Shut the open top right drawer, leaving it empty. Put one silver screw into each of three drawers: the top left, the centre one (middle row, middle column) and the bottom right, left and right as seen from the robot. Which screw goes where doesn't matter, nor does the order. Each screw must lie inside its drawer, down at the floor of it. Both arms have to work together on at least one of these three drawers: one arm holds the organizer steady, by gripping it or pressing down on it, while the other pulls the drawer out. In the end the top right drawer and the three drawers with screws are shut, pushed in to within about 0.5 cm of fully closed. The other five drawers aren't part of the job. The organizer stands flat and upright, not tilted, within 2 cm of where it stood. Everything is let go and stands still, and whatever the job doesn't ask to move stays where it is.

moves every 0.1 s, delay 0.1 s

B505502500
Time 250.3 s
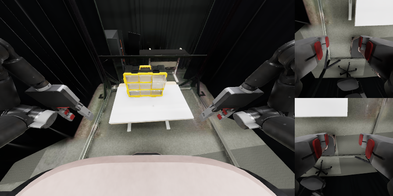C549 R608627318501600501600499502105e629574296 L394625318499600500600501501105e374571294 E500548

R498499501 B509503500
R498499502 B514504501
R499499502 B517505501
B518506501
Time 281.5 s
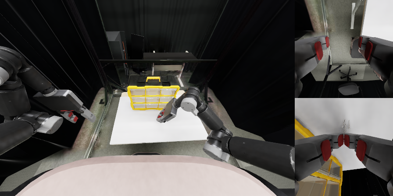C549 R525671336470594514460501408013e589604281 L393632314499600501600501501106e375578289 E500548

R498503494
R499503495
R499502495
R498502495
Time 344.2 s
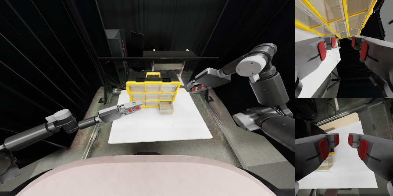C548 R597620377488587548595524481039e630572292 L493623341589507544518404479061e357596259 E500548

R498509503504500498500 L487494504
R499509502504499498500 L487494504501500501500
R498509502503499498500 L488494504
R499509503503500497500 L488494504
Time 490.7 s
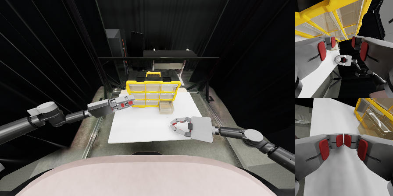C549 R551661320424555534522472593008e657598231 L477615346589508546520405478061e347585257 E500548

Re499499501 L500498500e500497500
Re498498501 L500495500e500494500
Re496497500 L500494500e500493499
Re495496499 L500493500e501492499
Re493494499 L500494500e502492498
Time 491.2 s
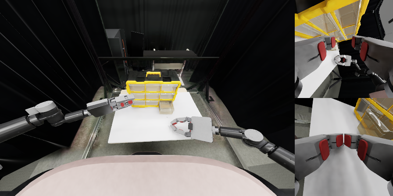C549 R551661320424555535522472593008e657597231 L477613346588508546521405478061e347584258 E500548

R499498500e495493499 L500491500e501490499
Re495495499 L500492500e501491499
Re493493499 L500492500e502491498
R500497500e495493499 L500491500e501490499
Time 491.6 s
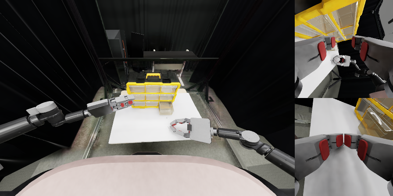C549 R550664316425555536524472593008e653599225 L477613344589508544520405477061e345584258 E500548

Re495495499 L500493500e501491499
Re494494499 L499493500e502491499
R499497500e495494500 L500491500e500490499
Re495495500 L500492500e501492499
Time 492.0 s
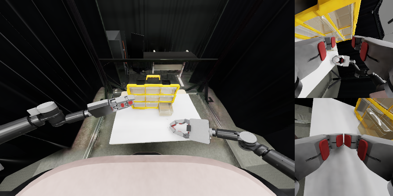C548 R547663317425555536524472593008e649596225 L474609345589508544520405477061e342579259 E500548

Re494494500 L500492500e501491499
R500498501e495494500 L500491500e500490499
Re496496500 L500492500e500492500
Re495494499 L500492500e501491499
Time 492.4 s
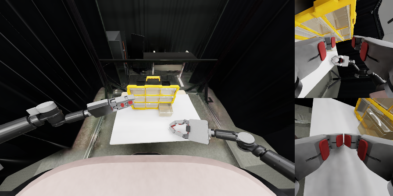C549 R549670319424555535523472593008e650602227 L476613345589508545520405477061e345584258 E500548

Re493492499 L500492500e502491498
R499497500e495493499 L500491500e501490499
Re495494499 L500493500e501492499
Re494493499 L500492500e502491499
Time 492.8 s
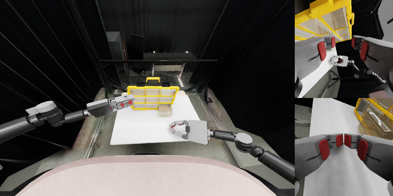C549 R548674318424555535523472593008e648605226 L474614344589508545520405478061e343585257 E500548

R500497500e495493499 L500491500e501490499
Re495495500 L500492500e501492499
Re494493500 L500492500e501491499
R499498500e495493500 L500491500e500490500
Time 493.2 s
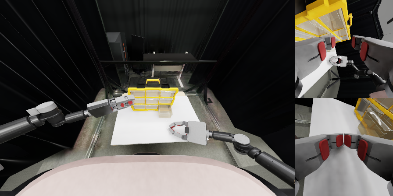C548 R549674319424555535523472593008e647603226 L475611345589508545520405477061e345582258 E500548

Re495495500 L500493500e501492500
Re494493500 L500492500e501491499
R500497500e495493500 L500491500e501491499
Re495494500 L500492500e501492499
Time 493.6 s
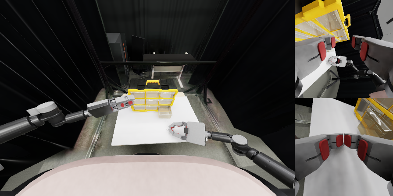C549 R550684323424555535523472593008e646611230 L476617349589508545520405477061e345588262 E500548

Re494493500 L500492500e501491499
R499497500e495493501 L500491500e500490500
Re495495501 L500493500e500492500
Re494493501 L500493500e501491499
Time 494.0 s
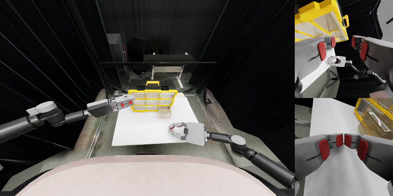C548 R552680321425555536523472593008e647606228 L478611348589508544520405477061e347581261 E500548

R500498501e495493501 L500491500e501491499
Re495494501 L500492500e501492499
Re493492501 L500492500e501491499
R499497500e495493501 L500491500e500490499
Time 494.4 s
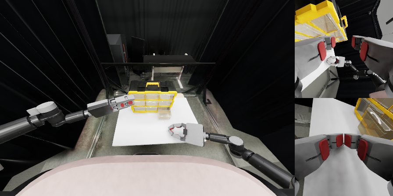C548 R550684319425555536524472593008e642608226 L476612347589508544520405477061e344582261 E500548

Re495494501 L500492500e500492499
Re494493501 L500492500e501491499
R500497500e495493501 L500491500e500491499
Re495494501 L500492500e500492499
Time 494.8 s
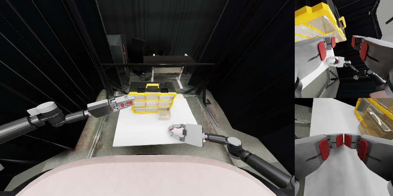C549 R550689316424555536523472593008e641611223 L477614343589508545520405477061e346584256 E500548

Re494493502 L500492500e501491499
R499497501e495493502 L500492500e500491500
Re495494502 L500492500e501492500
Re493492502 L500492500e501491499
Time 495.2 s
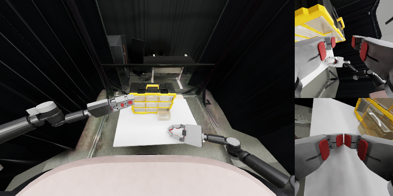C549 R550691316424555536523472593008e640612224 L477613343589508545520405478061e346583256 E500548

R500498500e495493502 L500491500e501491499
Re495494502 L500493500e500492499
Re494492502 L500493500e501491499
R499497500e495493502 L500491500e500490500
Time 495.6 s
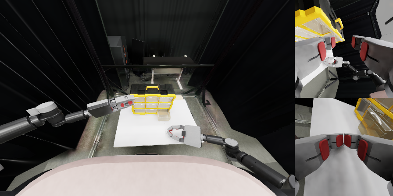C549 R549694319424555535523472593008e636612228 L475613346589508545520405477061e344583259 E500548

Re495494502 L500492500e501492500
Re493492503 L500492500e501491499
R500497501e495492503 L500491500e501491499
Re495493503 L500492500e501492499
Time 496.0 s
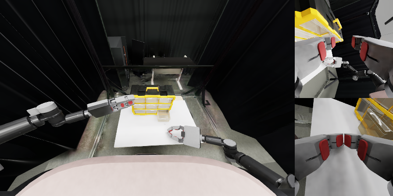C549 R545698318424555535523472593008e632614227 L471614344589508545520405477061e341584257 E500548

Re495493503 L500492500e500491500
Re495494503 L500492500e500492500
Re495493503 L500491500e500491500
Re495494503 L500492500e500492499
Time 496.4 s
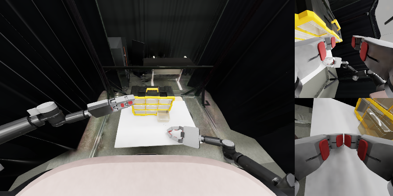C548 R548700321424555535523472593008e633615231 L474613348589508545520405477061e344584260 E500548

Re495494503 L500492500e500491500
Re495494504 L500493500e500492499
Re494491505 L500492500e501491499
R499498501e495492504 L500491500e500491499
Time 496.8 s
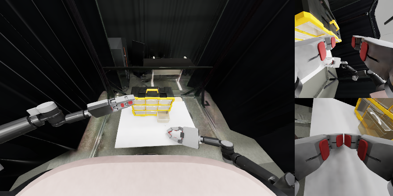C549 R550707316424555535523472593008e632620226 L476617343589508545520405477061e345587256 E500548

Re495493504 L500492500e500492499
Re495493503 L500492500e500491500
Re495493504 L500492500e500492499
R499498500e496493504 L500491500e500491499
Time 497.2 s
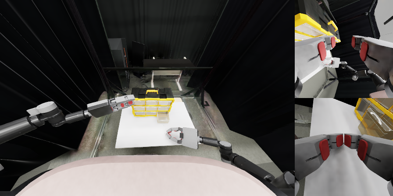C549 R547708321424555535522472593008e628618233 L473614348589508545520405477061e343585260 E500548

Re497495503 L500495500e501495499
R500498500e499497501 Le500497499
Re500499500 Le500499500
Re500499500 Le500499500
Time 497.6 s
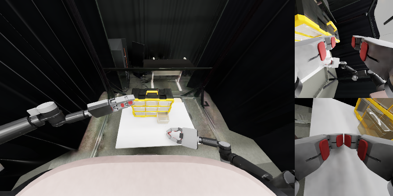C549 R549715322424555536523472593008e629624234 L476620348589508545520405477061e345590261 E500548

Re500499501 Le500499500
hold
hold
hold
hold
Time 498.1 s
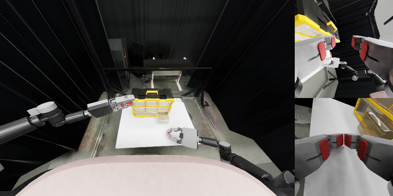C549 R549714322424555536524472593008e629624234 L475620348589508545520405477061e345590261 E500548

hold
R500497500500500501505
R501494500499501502505
R501490501498502504500
R502487501497502505505
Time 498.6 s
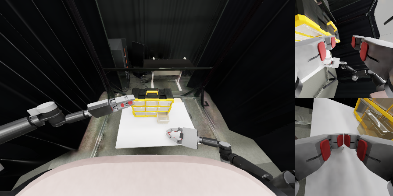C549 R549713322423553536524473593012e630624233 L475620348589508545520405477061e345590261 E500548

R502487501497502505500
R502487500498503505500
R502486500498503506500
R502486500498502506500
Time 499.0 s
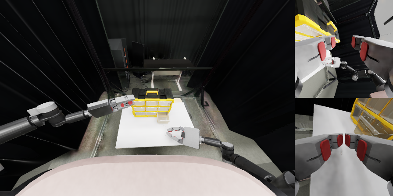C549 R550707322421548537530478593014e631623233 L475620348589508545520405477061e345590261 E500548

R502485501498502505500
R502486501498502505500
R501492500499501503500
R501492500499501503507
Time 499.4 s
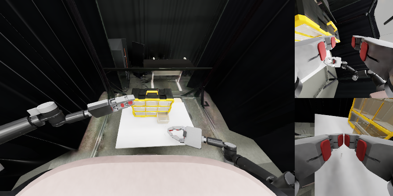C549 R550702322418543538534483593014e631623232 L475620348589508545520405477061e345590261 E500548

R501487500499502505507
R502486500499502505500
R502486500499502505500
R502486500499501505500
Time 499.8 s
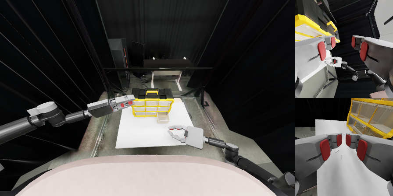C549 R551697322416538539537487592021e632623231 L475620348589508545520405477061e345590261 E500548

R502486500499501505500
R503486500499502504500
R503486500499501504505
R502486499499501504500
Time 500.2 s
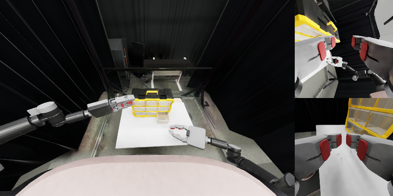C549 R552691322415533540539491591023e632622230 L476620348589508545520405477061e345590261 E500548

R502486500499501504500
R502486499500501505500
R503486499500501505500
R503488500500501503500
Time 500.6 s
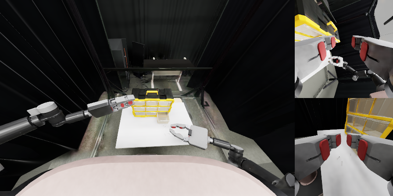C549 R553685322413527541541495591025e633622229 L475620348589508545520405477061e345590261 E500548

R502488500500501503500
R502486499500501504500
R503486499500501504500
R503486499500501504500
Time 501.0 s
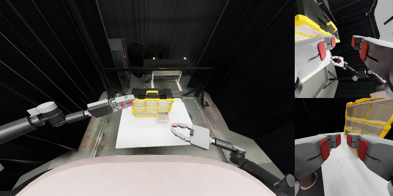C549 R554680322412523542543496590024e633621228 L475620348589508545520405477061e345590261 E500548

R502486499500501504500
R502486499500500504500
R503487499501500504500e506496499
R503487499501501503500
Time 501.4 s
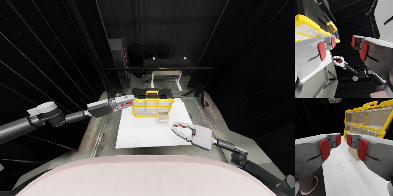C549 R555673321411517543544498590025e634621227 L475620348589508545520405477061e345590261 E500548

R502487497500500503500
R502486497501500504500
R503486499501501504500
R503489499
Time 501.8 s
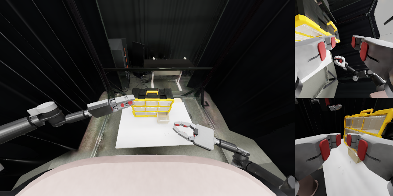C549 R556668321411512544544500590024e635620226 L475620348589508545520405477061e345590261 E500548

R502492498500500502500
R502490499501500502500
R501494500
hold
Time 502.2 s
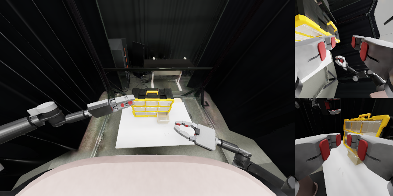C549 R556665320411509545545500589024e635620225 L475620348589508545520405477061e345591261 E500548

hold
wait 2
R500506500e500506500 L500507500e500506500
R500513500e500513500 L500514500e500513500
R500518500e500518500 L500518500e500518500
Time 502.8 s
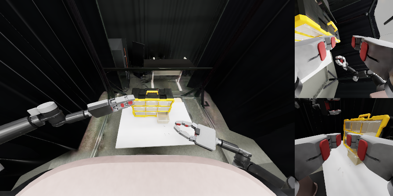C549 R554660320411509544544500590024e634616226 L473616348589509545521405477061e343586260 E500548

R500519500e500519500 L500518500e500518500
R500518500e500519500 L500518500e500518500
R501518500e500518500 L500518500e500518500
R501518500e500518500 L500518500e500518500
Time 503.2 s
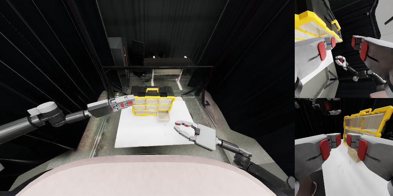C549 R557662315411509545545500589024e636618220 L476619343589508545521405477061e345589256 E500548

R500519500e500518500 L500519500e500518500
R500518500e500518500 L501519500e500518500
R500518500e500518500 L501518500e500518500
R500518500e500518500 L500518500e499518500
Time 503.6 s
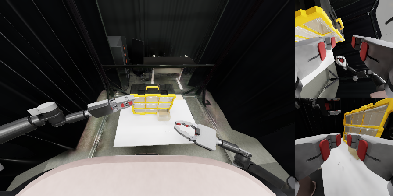C549 R556658318411509545545500589025e635614223 L475615346589508545520405477061e344584260 E500548

R500518499e500518500 L500518500e499518499
R500519499e500518500 L500518500e500518499
R500519500e500519500 L500518500e499518500
R500518500e500519500 L500518500e499518500
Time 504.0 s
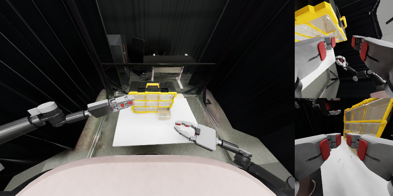C548 R558659318411509545546500589024e635614222 L477615346589508544520405477061e345585261 E500548

R500518500e500518500 L500518500e500518500
R500518500e500518500 L500519500e500518499
R500518500e500518500 L500518500e500518500
R500518500e500518500 L500518500e500518500
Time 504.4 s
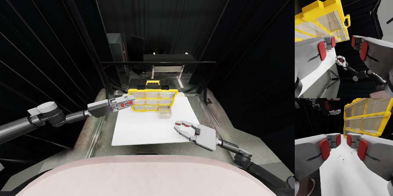C549 R557663321411509545545500589024e636619226 L476619349589508545520405477061e345589262 E500548

R500518500e500518500 L500518500e500518500
R500518500e500519500 L500519500e500518500
R500519500e500519500 L500519500e500518500
R500519500e500518500 L500518500e500518499
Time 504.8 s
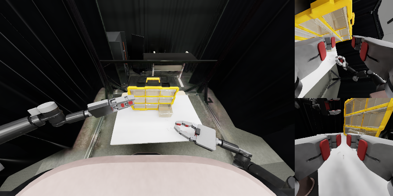C549 R555661316411509544544500590024e634616222 L474617344589508545520405477061e344587257 E500548

R500518500e500518500 L500518500e500518499
R500518500e500518499 L500518500e500518500
R500512500e500513500 L500512500e500512500
R500506500e500506500 L500506500e500506500
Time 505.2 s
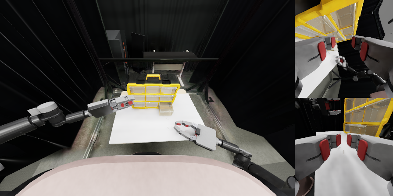C548 R555654316411509545546500589025e633609220 L474610345589508544520405477061e343580259 E500548

R500503500e501503499 L500503500e500503500
R500503500e501504499 L500503499e499504500
R500503500e501505498 L500503500e499504500
R500503500e501506498 L500503500e499504501
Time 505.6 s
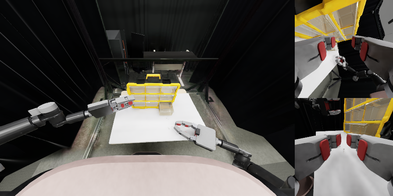C549 R558660315411509545546501589024e635615220 L477616344589508544520405477061e346586258 E500548

R500503500e502506497 L500503500e498504501
R500504499e501505499 L500504500e499504500
R500503500e500503499 L500503500e500503500
R500503500e500504499 L500503500e499503500
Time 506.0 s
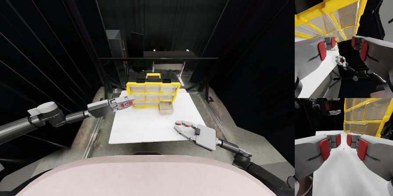C549 R558659315411509545546500589025e635614220 L477615344589508544520405477061e345585258 E500548

R500503500e501505498 L500503500e499503501
R499503500e501505498 L500503500e499504501
R499503500e502506497 L500503500e499504501
R500503500e502507497 L500503500e498504501
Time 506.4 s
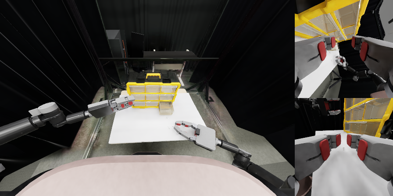C549 R558660315411509546546500589024e635615220 L477616344589508544520405477061e346586258 E500548

R500504499e501505499 L500504500e499505500
R500503500e500503500 L500503500e500504500
R500503500e500504499 L500503500e500503500
R500503500e501505499 L500503500e499503501
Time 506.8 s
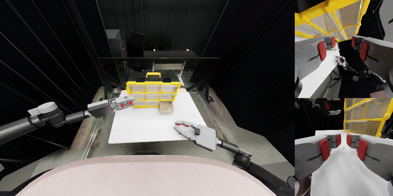C548 R562659316411509545546500589025e639614221 L481615345589508544520405477061e349585259 E500548

R500503500e502505498 L500503500e499504501
R500503500e502506497 L500503500e499504501
R500502500e502506497 L500502500e498503501
R500502499e501503499 L500502500e499502501
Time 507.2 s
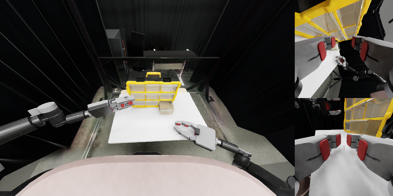C548 R561659316411509545545500589024e639614221 L481615345589508544520405477061e349585259 E500548

Re500500500 Le500501500
Re500501500 Le500501500
Re500501501 Le500501500
hold
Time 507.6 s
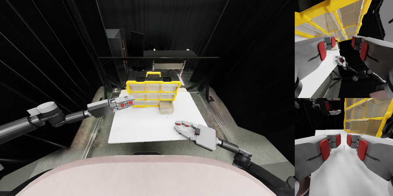C549 R558659319410509543544500590024e638615225 L477615346589508546521405478061e347585257 E500548

hold
hold
hold
hold
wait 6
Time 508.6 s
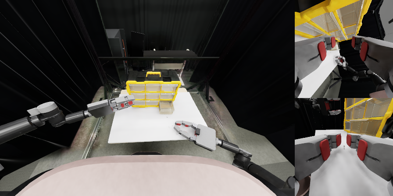C549 R558659319410509543544500590024e638615225 L477615346589508546520405478061e347585257 E500548

hold
hold
hold
hold
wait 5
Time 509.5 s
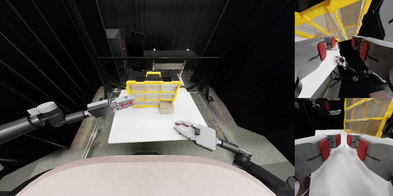C549 R558659319410509543544500590025e638615225 L477615346589508546520405478061e347585257 E500548

hold
hold
hold
hold
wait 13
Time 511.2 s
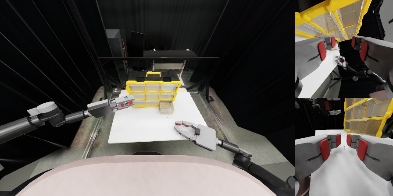C549 R558659319410509543544500590024e638615225 L477615346589508546520405478061e347585257 E500548

hold
hold
hold
hold
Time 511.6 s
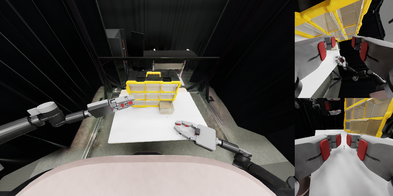C549 R558659319410509543544500590025e638615225 L477615346589508546520405478061e347585257 E500548

hold
hold
hold
hold
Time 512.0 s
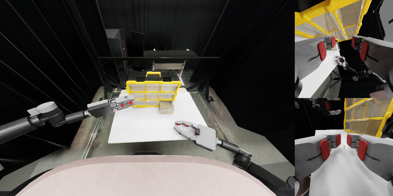C549 R558659319410509543544500590024e638615225 L477615346589508546520405478061e347585257 E500548

hold
hold
hold
hold
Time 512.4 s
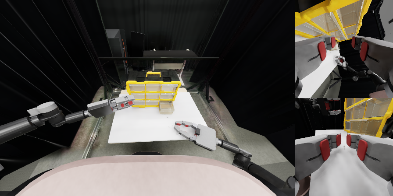C549 R558659319410509543544500590024e638615225 L477615346589508546520405478061e347585257 E500548

R499503501
R497504502
R496504503
R497504502
